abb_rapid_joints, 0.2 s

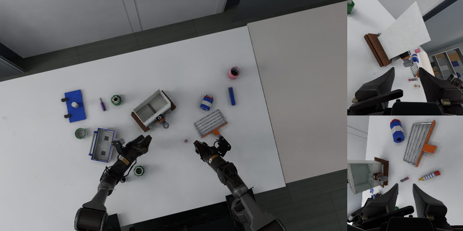R joints 22 73 -31 19 17 57, 285 -187 111, 54 25 -81, -65 -49 -58, 36. L joints -25 109 -41 37 -49 -80, 375 35 103, 60 -72 -34, -22 -55 80, 60. Camera 237 -64 1499, 15 -3 -99, -22 -98 0
T_ROB_R: MoveAbsJ [21.8,72.9,-31.1,18.6,16.7,57.2], vmax, fine, tool0;
T_ROB_R: g_MoveTo 36.4;
T_ROB_L: MoveAbsJ [-24.8,108.9,-40.6,37.0,-49.0,-79.8], vmax, fine, tool0;
T_ROB_L: g_MoveTo 59.8;

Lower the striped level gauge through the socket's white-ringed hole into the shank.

T_ROB_R: MoveAbsJ [17.9,72.2,-32.9,20.0,23.6,65.4], vmax, fine, tool0;
T_ROB_R: g_MoveTo 36.8;
T_ROB_L: g_MoveTo 60.2;
